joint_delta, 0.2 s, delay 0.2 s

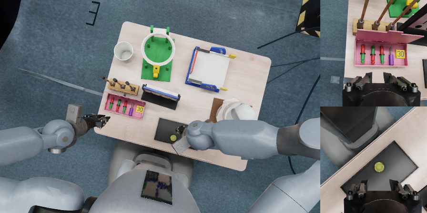R joints -148 -64 70 120 19 -29 -29, 210 -81 92, -12 10 -99, 64 76 0, 48. L joints 68 8 22 -132 -106 6 -22, 209 271 127, 26 -25 -93, 0 -97 26, 26. Camera 273 36 1138, 4 1 -100, 26 -97 0

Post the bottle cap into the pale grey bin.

R472471498480515494525501 L500500500500500500500501
